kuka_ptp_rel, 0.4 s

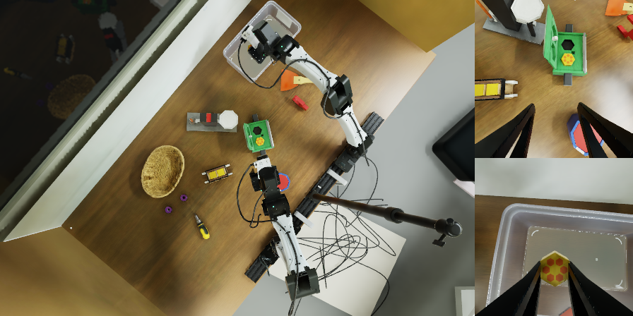R joints -5 139 130 -50 -3 -7, 596 -284 131, 52 1 -86, 5 -100 2, 33. L joints -35 70 45 -30 -1 0, 262 74 147, 47 -32 -82, -56 -83 0, 57. Camera 314 157 1424, 4 -5 -100, -77 -64 0

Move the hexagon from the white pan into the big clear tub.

R: PTP_REL {A1 -0.27, A2 4.08, A3 -2.24, A4 3.90, A5 -0.07, A6 0.16}
R: GRIP(0.0)
L: GRIP(57.7)
